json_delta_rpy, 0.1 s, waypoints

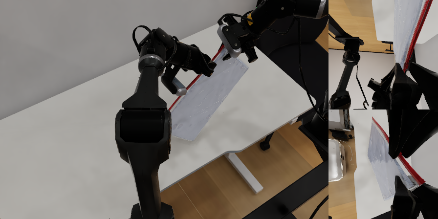R 275 -107 388, 34 30 -89, 94 -7 34, 20. L 270 -41 387, -5 -76 -65, 100 1 -9, 25. Camera -210 408 1064, 49 -31 -81, -54 -84 0

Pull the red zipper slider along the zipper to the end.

{"right": {"position": {"x": 0.3, "y": -0.4, "z": -0.4}, "rotation": {"roll": 0.3, "pitch": 0.5, "yaw": -0.6}, "grip": 0.00}, "left": {"position": {"x": -0.2, "y": 2.2, "z": -3.7}, "rotation": {"roll": 0.3, "pitch": -0.1, "yaw": -0.4}, "grip": 0.11}}
